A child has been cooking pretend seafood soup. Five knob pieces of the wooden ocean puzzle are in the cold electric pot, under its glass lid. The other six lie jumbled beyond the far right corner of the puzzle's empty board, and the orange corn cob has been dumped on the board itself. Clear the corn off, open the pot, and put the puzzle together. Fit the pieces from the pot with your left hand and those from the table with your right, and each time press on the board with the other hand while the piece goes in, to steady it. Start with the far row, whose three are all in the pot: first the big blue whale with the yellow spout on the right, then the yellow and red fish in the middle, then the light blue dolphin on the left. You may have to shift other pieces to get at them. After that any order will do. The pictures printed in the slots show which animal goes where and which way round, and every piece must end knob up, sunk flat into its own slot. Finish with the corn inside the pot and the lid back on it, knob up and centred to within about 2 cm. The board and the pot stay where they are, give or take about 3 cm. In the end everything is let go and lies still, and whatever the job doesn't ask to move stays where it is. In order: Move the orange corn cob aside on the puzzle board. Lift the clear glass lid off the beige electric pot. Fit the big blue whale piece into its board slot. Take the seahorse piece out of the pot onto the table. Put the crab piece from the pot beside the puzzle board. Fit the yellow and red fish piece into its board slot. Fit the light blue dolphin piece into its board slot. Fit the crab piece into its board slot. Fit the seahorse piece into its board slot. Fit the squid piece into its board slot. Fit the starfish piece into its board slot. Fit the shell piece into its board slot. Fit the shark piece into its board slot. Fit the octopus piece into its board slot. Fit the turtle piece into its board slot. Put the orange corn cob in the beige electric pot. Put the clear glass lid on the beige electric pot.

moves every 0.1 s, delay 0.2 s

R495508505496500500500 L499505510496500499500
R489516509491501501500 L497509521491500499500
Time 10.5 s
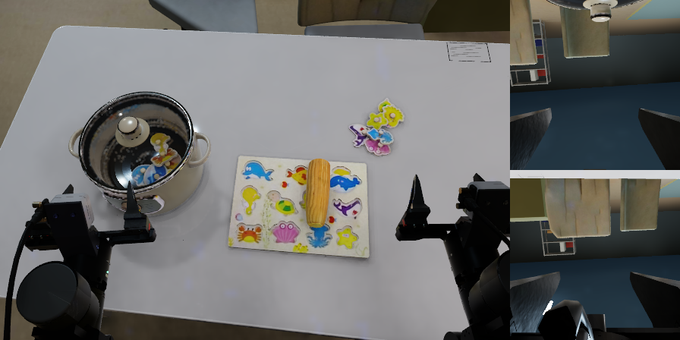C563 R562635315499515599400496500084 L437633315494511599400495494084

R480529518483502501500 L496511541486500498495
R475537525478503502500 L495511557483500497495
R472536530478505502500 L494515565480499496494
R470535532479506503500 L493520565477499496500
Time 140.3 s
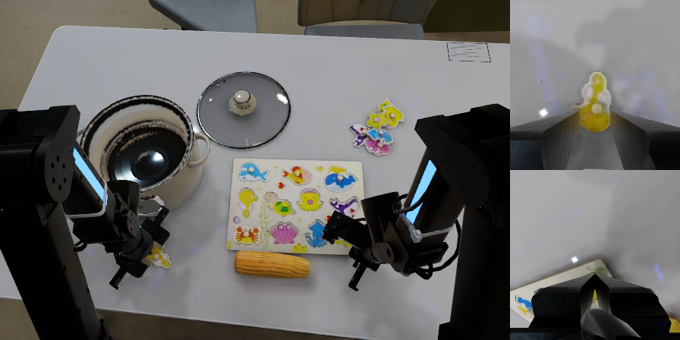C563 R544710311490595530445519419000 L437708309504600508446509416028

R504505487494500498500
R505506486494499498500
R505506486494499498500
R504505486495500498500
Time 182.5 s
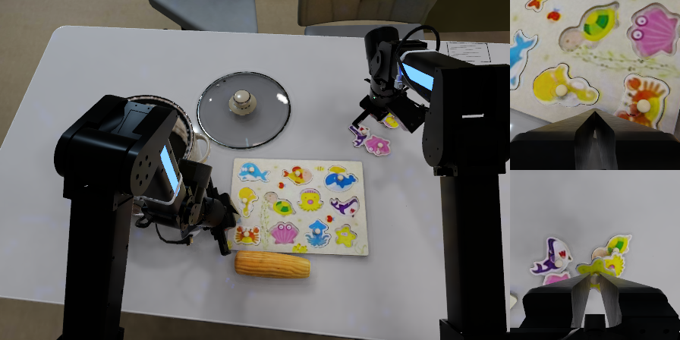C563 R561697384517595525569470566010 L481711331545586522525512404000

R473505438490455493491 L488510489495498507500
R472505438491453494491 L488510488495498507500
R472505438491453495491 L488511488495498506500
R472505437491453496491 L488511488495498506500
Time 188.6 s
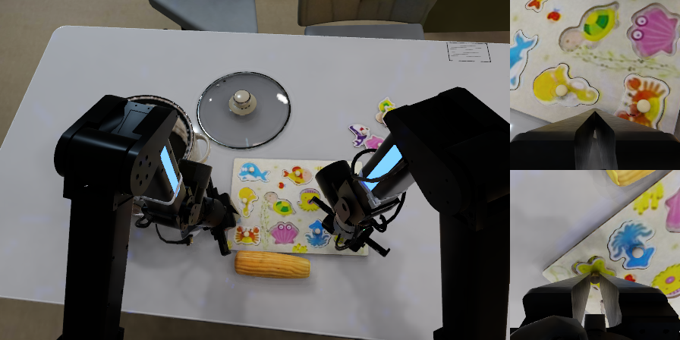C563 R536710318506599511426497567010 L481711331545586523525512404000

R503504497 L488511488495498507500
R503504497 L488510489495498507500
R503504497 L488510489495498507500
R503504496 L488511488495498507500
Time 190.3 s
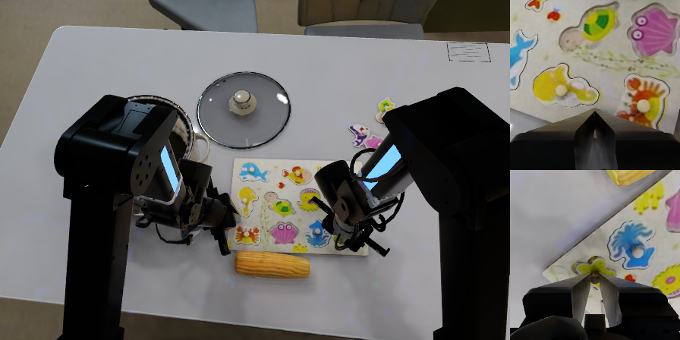C563 R536710318506599511426497567010 L481711331545586522525512404000

R512505487496500497491 L489511488495498506500
R513505486496500496491 L489510488495498506500
R514505485496501496491 L489510488495498507500
R516505485495501495491 L489511488495499507500
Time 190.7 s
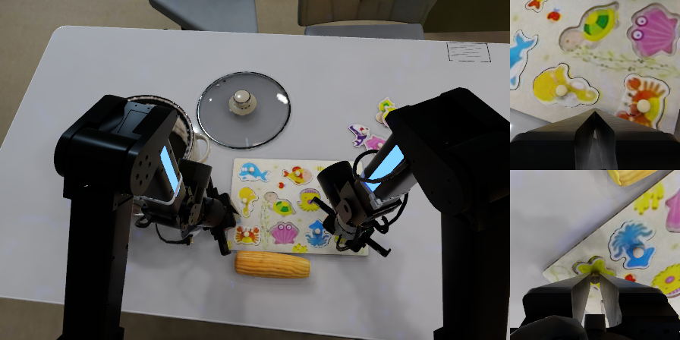C563 R536710318504599512426495567010 L481711331546586522525512404000

R517506484495501495491 L488511488495498507500
R518506483495501494491 L488510488495498507500
R514505487496501494491 L488511488495498507500
R511505490496501494491 L488511488495498507500
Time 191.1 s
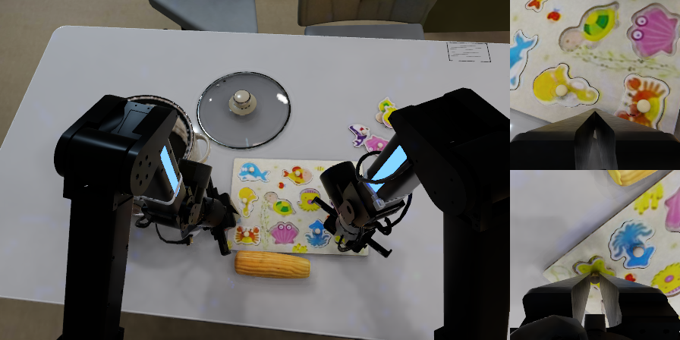C563 R536710318502599513426493566010 L481711331545586522525512404000

R509505491496501494491 L488511488495498507500
R507505493497501495491 L488511489495498507500
R505505495498501496491 L488510489495498507500
R504505497499501497491 L488510489495498507500
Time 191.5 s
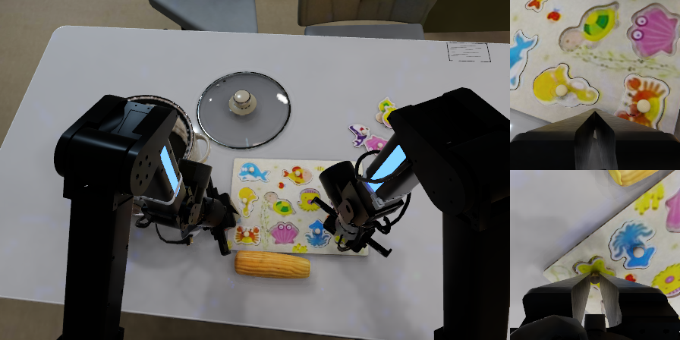C563 R536710318504599512425495566010 L481711331545586522525512404000

R502504498 L488511488495498507500
R502504498 L488511488496498507500
R502505498 L488511489496498507500
R502505498 L488510489495498507500
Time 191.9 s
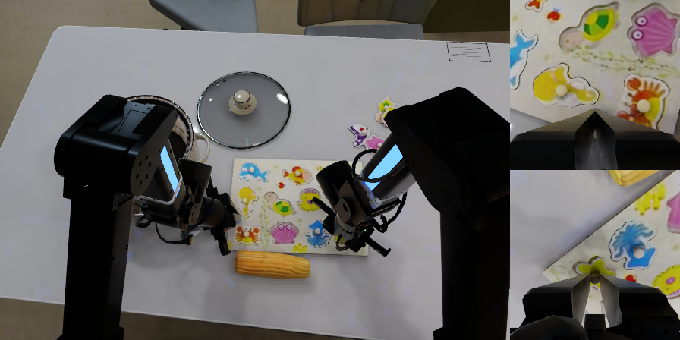C563 R536710318506599511425497566010 L481711331546586523525512404000

R502504498 L487511489495498507500
R502504498 L488511489495498507500
R502504498 L488510488495498507500
R502504498 L488511488495498507500
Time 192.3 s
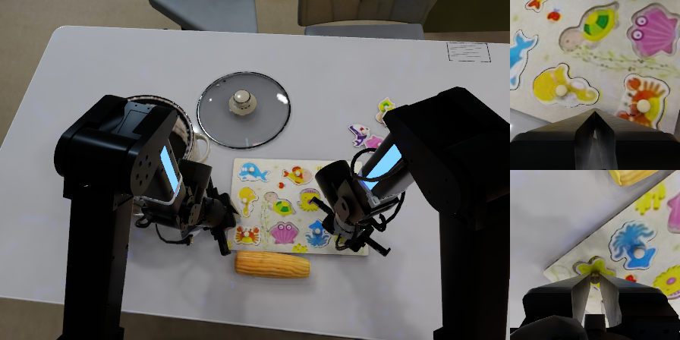C563 R536710318506599511425498566010 L481711331545586522525512404000

R502504498 L488511489495498507500
R502505497 L488510489495498507500
R501503499 L488510488495498507500
R500501500500500500491 L488511488495498507500
R502502496499501499491 L488511489495498507500
R504503493497502498491 L488510489495498507500
R506504491497502498491 L488510489495498507500
R508504490497501498491 L488511488495498507500
R509504491498501498491 L488511488495498507500
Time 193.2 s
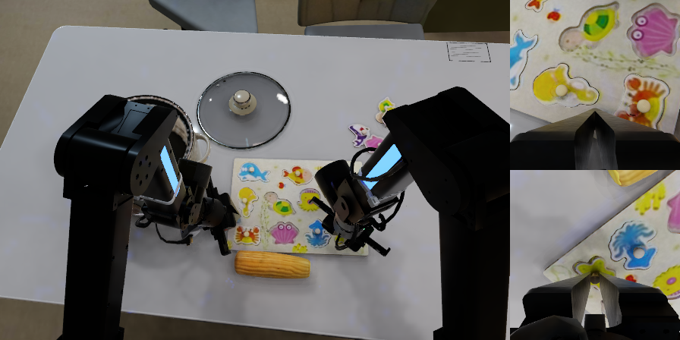C563 R536710318506599510426498567010 L481711331545586522525512404000

R509504490497501498491 L488510489496498507500
R510504489497501498491 L488510489496498507500
R511504489497501497491 L488511489495498507500
R512505488497501497491 L488511489495498507500
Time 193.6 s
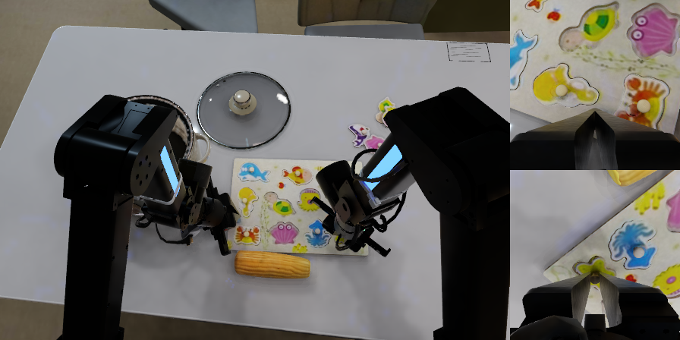C563 R536710318505599511426496567010 L481711331545586523525512404000

R513505488496501496491 L488510488495498507500
R514505487496500496491 L488510488495498506500
R515505486496500495491 L488511489495498506500
R516505486496501495491 L489511488495498506500
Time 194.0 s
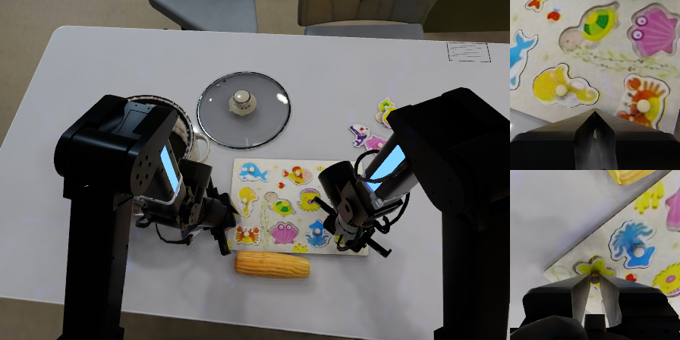C563 R536710318504599512426495567010 L481711331545586522525512404000

R518505485496501494491 L489510488495498506500
R514505488496501495491 L489510488495498507500
R510505491496501494491 L489511488495499507500
R508505493497501495491 L488511488495498507500
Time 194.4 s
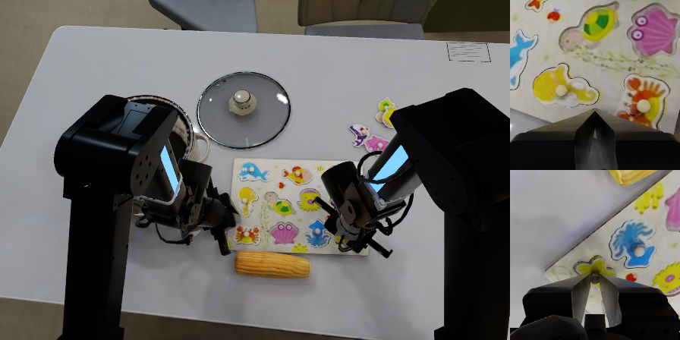C563 R536710318502599513426493567010 L481711331545586522525512404000

R506505494498501495491 L488510488495498507500
R504505496499501496491 L488511488495498507500
R503505498499501497491 L488511489495498507500
R501504499 L488510488495498507500
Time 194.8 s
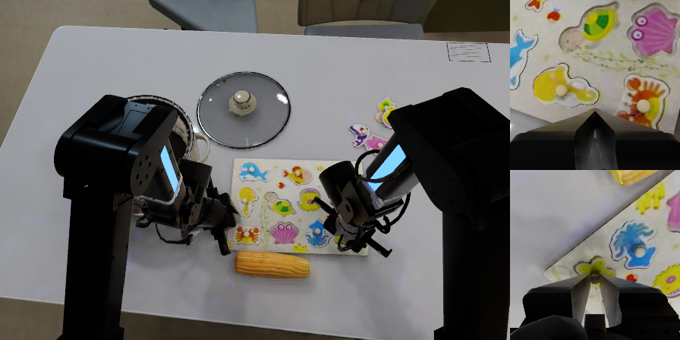C563 R536710318505599512426496567010 L481711331545586522525512404000

R501504498 L488510488495498507500
R501504498 L488511488495498507500
R501504498 L488511489495498507500
R501504498 L488511489495498507500
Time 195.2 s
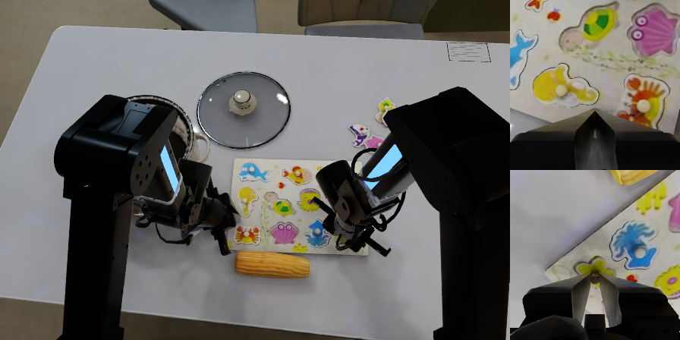C563 R536710318506599510426498567010 L481711331545586522525512404000

R501504498 L488510489495498507500
R501504498 L488510489496498507500
R501504498 L488511488496498506500
R501504498 L488511489495498506500
R501504498 L488510488495498507500
R501504498 L489510488495498507500
R501504498 L488511488495498507500
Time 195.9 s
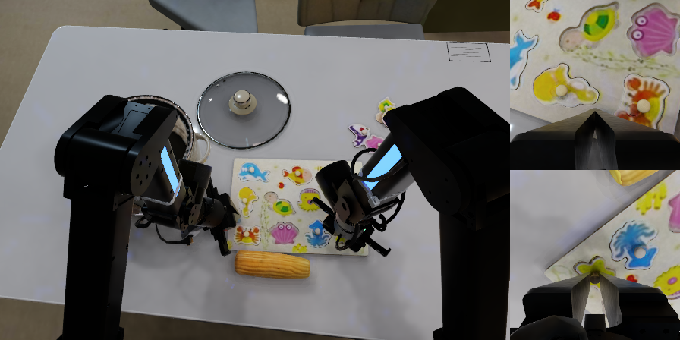C563 R536710318506599510426498567010 L481711331546586523525512404000

R501504498 L488511489495498507500
R501503499500500500514 L488510489495498507500
R500501500500500500508 L488510489495498507500
R499500500500500500511 L488511488495498507500
R498499502501500501505 L488511488495498507500
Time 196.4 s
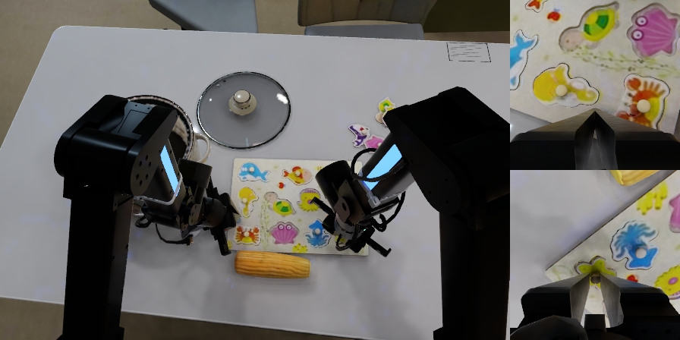C563 R537710317508599510426499567018 L481711331545586522525512404000

R497494502501500501508 L488510489495498507500
R496488503501500502505 L488511489495498507500
R498483501501500501505 L488511488495498507500
R500482498 L488510489495498507500
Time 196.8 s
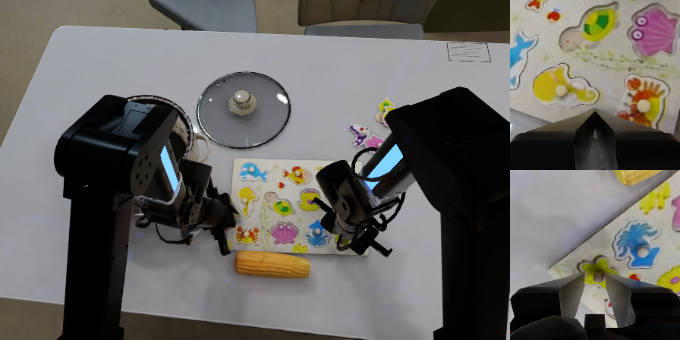C563 R536708318506599511426497567026 L481711331545586522525512404000

R502485499499497499500 L488510489495498507500
R504487502499494499500 L488511488495498507500
R511489518499479498500 L488511488496498507500
R517490532500464498500 L488510489496498507500
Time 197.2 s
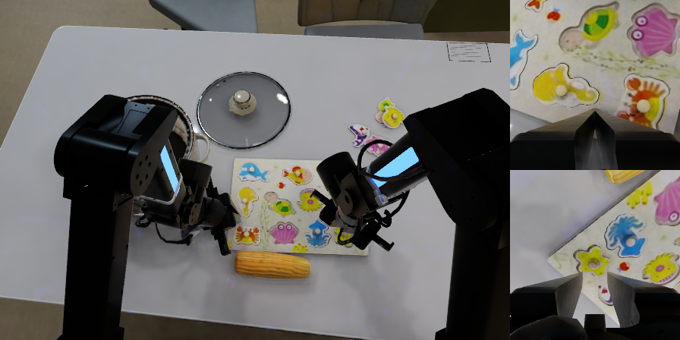C563 R536703319506599512424497565029 L481711331545586522525512404000

R522493542501452496500 L487510489495498507500
R523498542501445495500 L488511489495498507500
R524499543501443495500 L488511488495498507500
R523499545502442495500 L488511488495498507500
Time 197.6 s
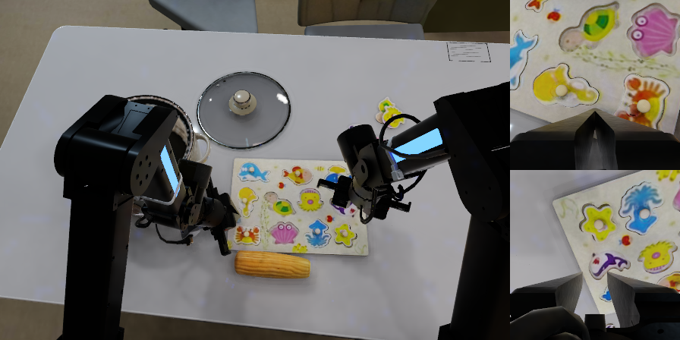C563 R545700334503599515402500519029 L481711331545586522525512404000

R522499545503441494500 L488510489495498507500
R521499545503441494500 L488510489495498507500
R521499544504442493500 L488511488495498507500
R521500544505442493500 L488511488495498507500
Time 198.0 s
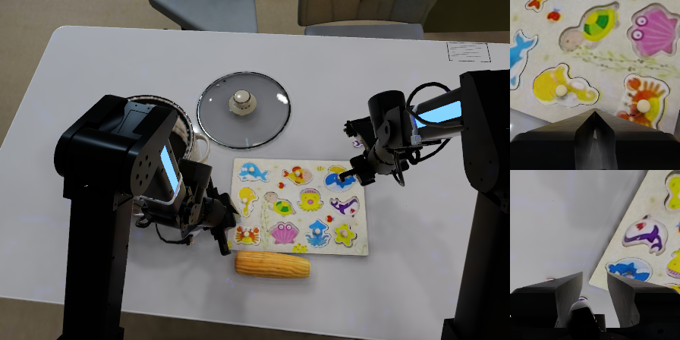C563 R554700350499598518409507459029 L481711331545586522525512404000

R520500544505442493500 L488511489495498507500
R519500543506443493500 L488511489495498507500
R518500543506443493500 L488510488495498507500
R518501543507443492500 L488510488496498507500
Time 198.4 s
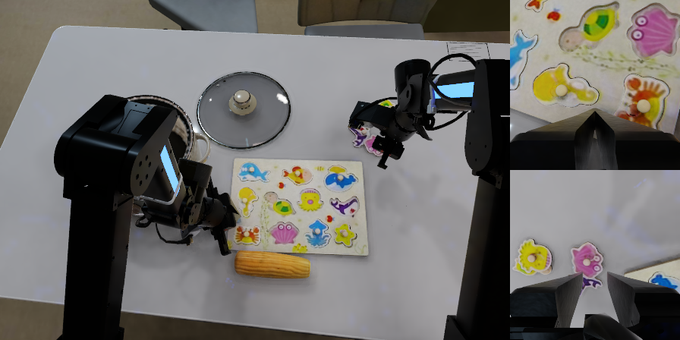C563 R565699371494597523466520408029 L481711331545586522525512404000

R516503539507446492500 L488511489496498507500
R515505535507449493500 L488511489495498506500
R507513521504464496500 L488510489495498506500
R501521508501478498500 L489510488495498506500
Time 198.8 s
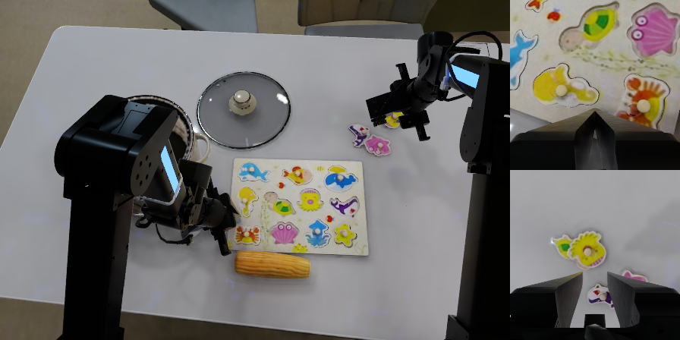C563 R573699387490596528525529408029 L481711331545586523525512404000

R495521501499489500500 L489511488495498506500
R494516499499495502500 L489511488495498506500
R495508500500498503500 L489510488495499506500
R495504500 L489510488495499506500
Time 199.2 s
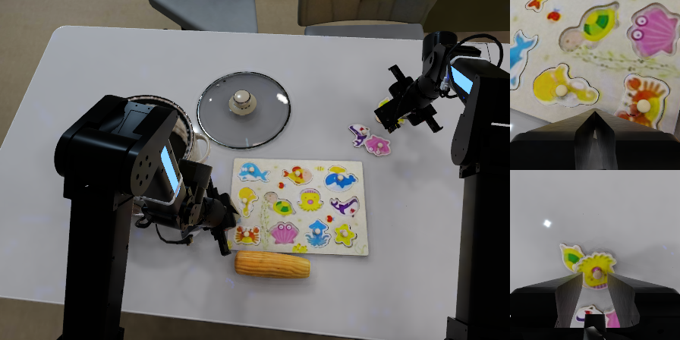C563 R576706392487596527549530418029 L481711331545586523525512404000

R496502500 L489511488495498506500
R496501500 L489511488495498506500
R496501500 L489510488495498506500
R496502499 L489510488495498506500
R497501499 L489511488495498507500
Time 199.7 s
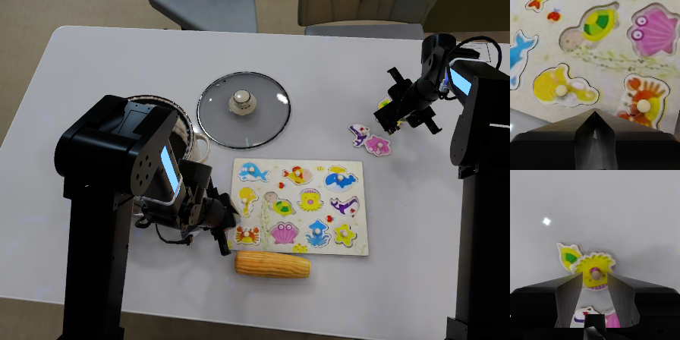C563 R575707391486595526550530418029 L481711331545586523525512404000

R498501500 L489511488495498507500
L488511488495498507500
L488511489495498507500
L488510489495498507500
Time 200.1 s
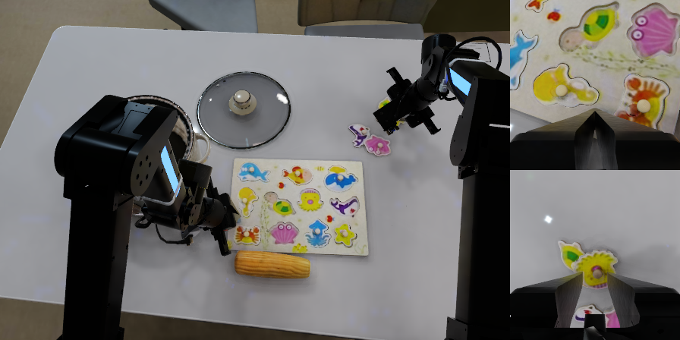C563 R574707392484595527549531419029 L481711331545586523525512404000

L488510488495498507500
R498495496499500500500 L488511488495498507500
R496490492498499500500 L488511489495498506500
R486487474495497502500 L488510489495498507500
R477486459491496504500 L489510488495498507500
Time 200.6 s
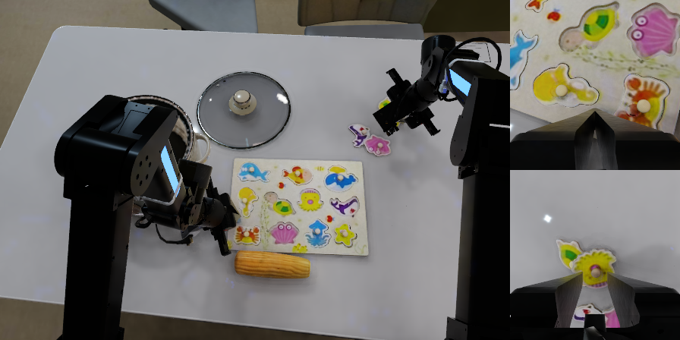C563 R574707390484595525549530418029 L481711331545586523525512404000

R469490448489494506500 L488511488495498506500
R466493442488494506500 L488511489495498507500
R466495439488493507500 L489510488495498506500
R466495440488493507500 L488511488495498506500
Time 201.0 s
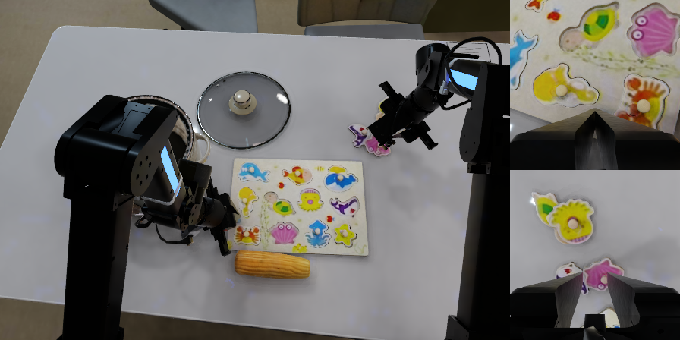C563 R564703371477597510553521418029 L481711331545586523525512404000

R467495440488494507500 L489510488495498506500
R466494439488494507500 L489510488495498507500
R466494438488494508500 L489511488495498507500
R466494438488494509500 L488511488495498507500
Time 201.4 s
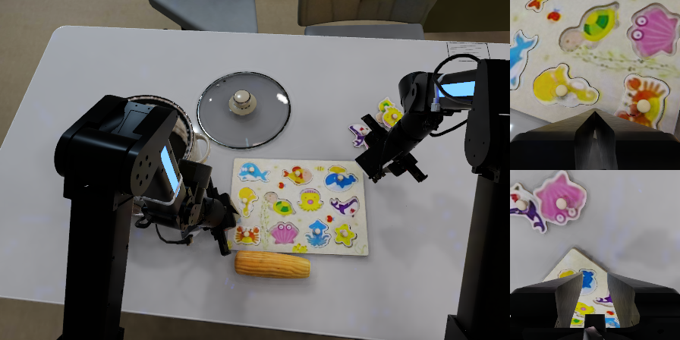C563 R551702347468594492558513420029 L481711331545586523525512404000

R468496441489494508500 L488511488495498507500
R470497445490494508500 L488511489495498507500
R479506463493496506500 L488511489495498507500
R488514479496498504500 L488511488495498507500
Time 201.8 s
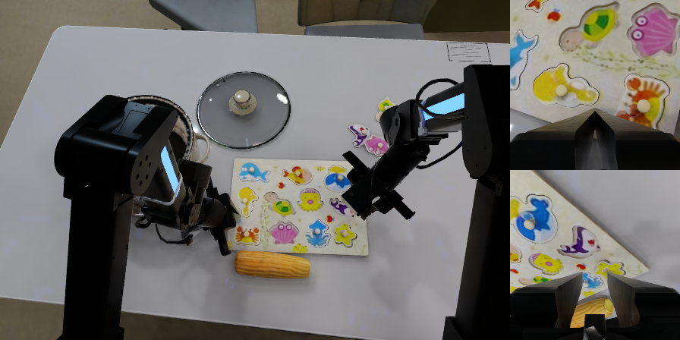C563 R539701324460588475563507423029 L481711331545586523525512404000

R495516492 L488510489495498507500
R498513496 L488510489495498507500
R499506498 L488511489495498507500
R499502498 L488511488495498507500
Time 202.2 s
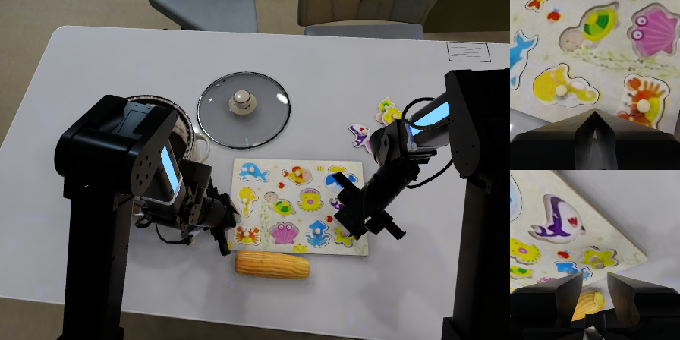C563 R536706319457586472564507423029 L481711331545586523525512404000

L488510489495498506500
R500499498 L488510489495498507500
R500498498 L489511488495498507500
R500498497 L489511488495498506500
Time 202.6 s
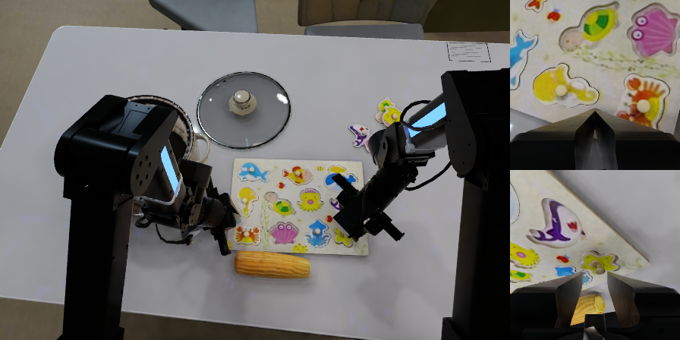C563 R536707319457586472564507423029 L481711331545586523525512404000

R500499497 L488510489495498506500
R500499498 L488510488495498507500
L489511488495498506500
L489511488495498506500
L489510488495498506500
L489510488495498507500
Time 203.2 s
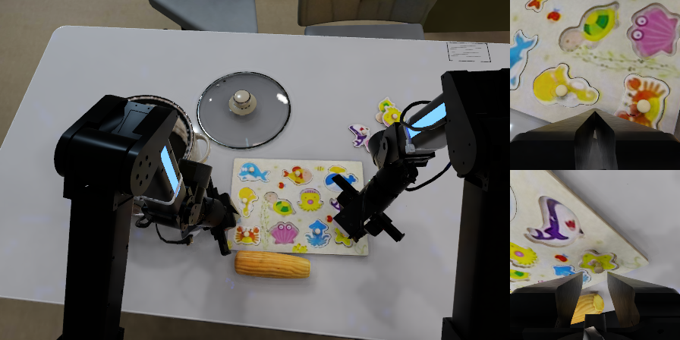C563 R536707318457586471564507424029 L481711331545586523525512404000

R500502499 L489511488495499507500
R500505497500500499500 L488511488495498507500
R500506498 L488510488495498507500
R500508499 L488511488495498507500
R500509500 L488511489495498507500
R501508500 L488510489495498507500
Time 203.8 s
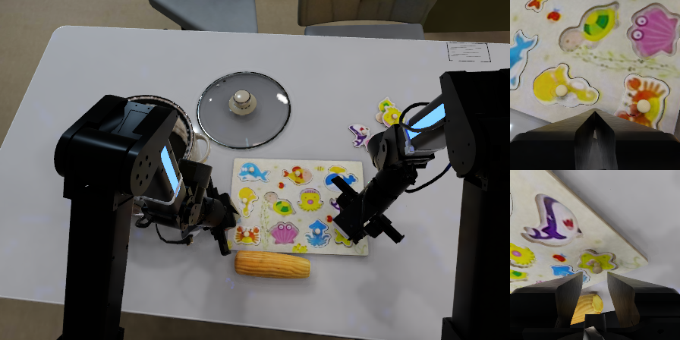C563 R535708318457586471564507424029 L481711331545586523525512404000

R501509501 L488510488495498507500
R501510501 L488511488495498506500
R501507501 L488511488495498506500
R500500500500500500500 L489511488495498506500
